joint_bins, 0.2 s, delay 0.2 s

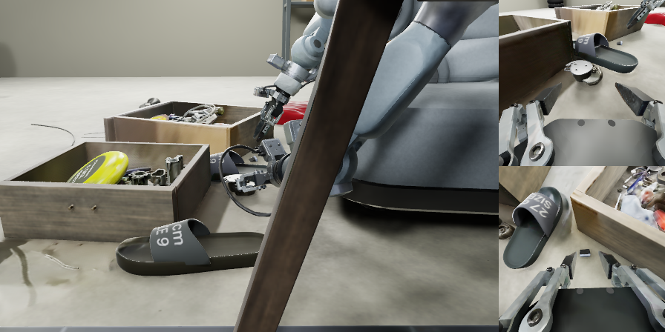R joints -76 36 -29 109 51 -12 35, 222 -177 74, 49 17 -86, 33 -94 0, 43. L joints 94 -63 -20 -69 -3 -37 36, 199 158 44, 53 -73 -43, -81 -59 0, 96. Camera 95 1050 373, 12 -95 -30, -99 -12 0

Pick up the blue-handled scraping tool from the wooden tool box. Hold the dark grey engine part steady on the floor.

128 128 128 128 128 128 128 108 128 128 128 127 128 128 128 241
